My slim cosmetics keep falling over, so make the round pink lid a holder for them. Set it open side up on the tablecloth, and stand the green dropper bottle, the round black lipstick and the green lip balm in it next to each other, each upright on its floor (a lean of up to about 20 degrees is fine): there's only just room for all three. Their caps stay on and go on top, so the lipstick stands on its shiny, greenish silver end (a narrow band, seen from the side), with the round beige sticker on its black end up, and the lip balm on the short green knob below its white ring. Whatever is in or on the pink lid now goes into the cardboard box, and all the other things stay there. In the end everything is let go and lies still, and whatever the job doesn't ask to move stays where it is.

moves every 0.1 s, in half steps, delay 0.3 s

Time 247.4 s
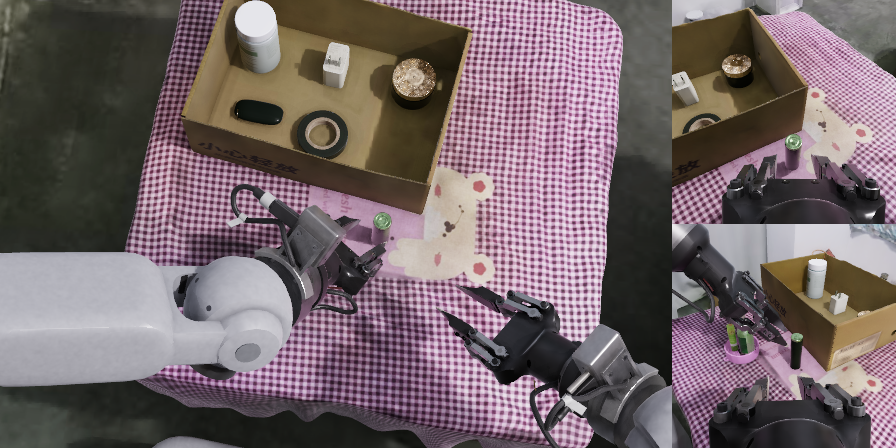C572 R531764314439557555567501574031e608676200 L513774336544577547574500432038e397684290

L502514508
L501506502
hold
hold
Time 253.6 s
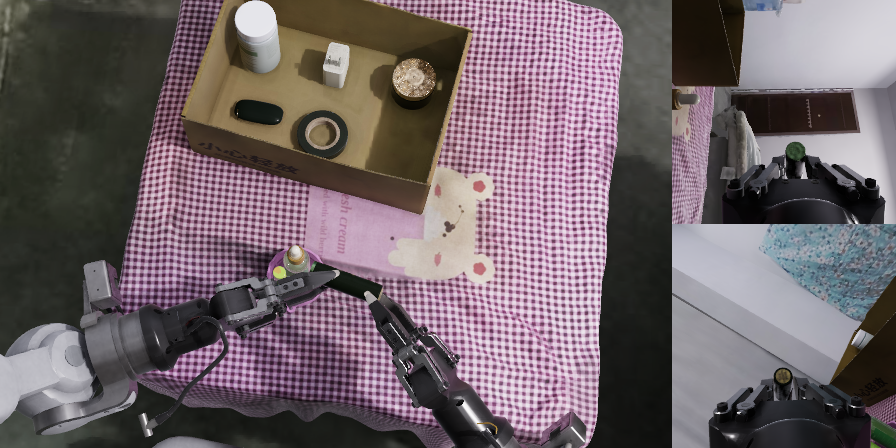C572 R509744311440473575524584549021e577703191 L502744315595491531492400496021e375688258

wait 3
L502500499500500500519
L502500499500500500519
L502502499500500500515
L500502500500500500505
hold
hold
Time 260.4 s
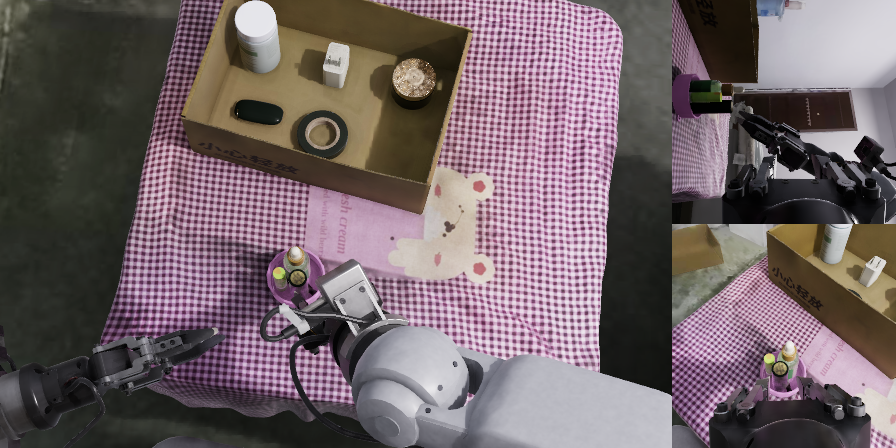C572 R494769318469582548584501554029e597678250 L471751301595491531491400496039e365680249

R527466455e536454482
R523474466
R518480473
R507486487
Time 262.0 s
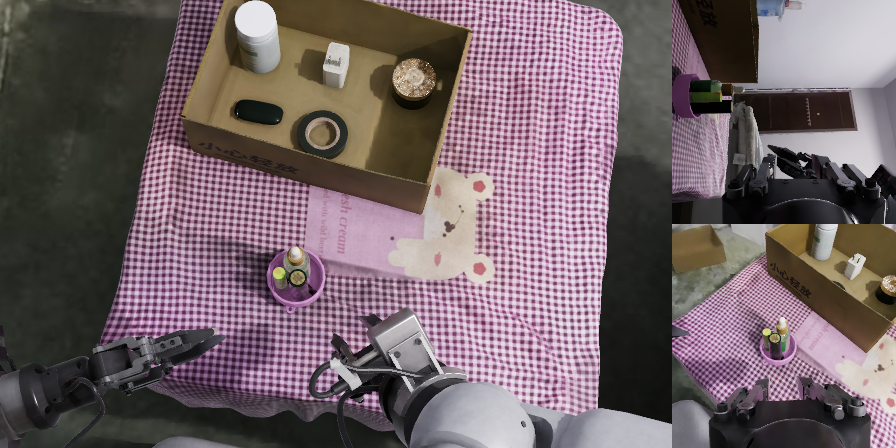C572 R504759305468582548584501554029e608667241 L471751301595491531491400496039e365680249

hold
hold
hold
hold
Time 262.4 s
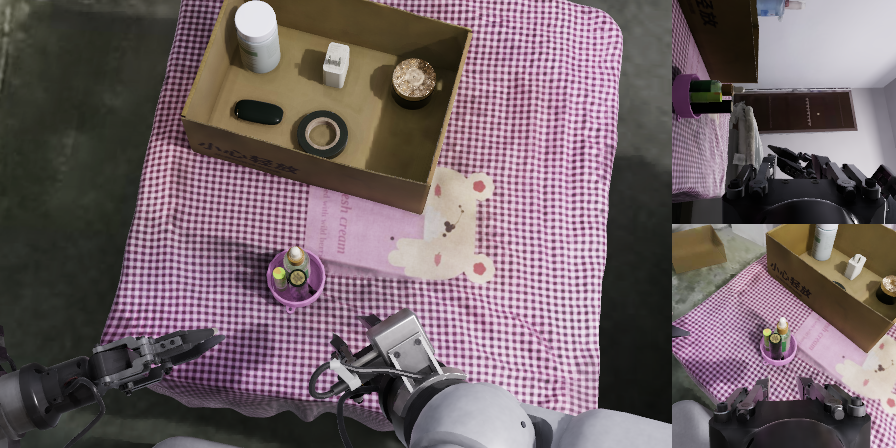C572 R503759305468582548584501554029e608667241 L471751301595491531491400496039e365680249

done
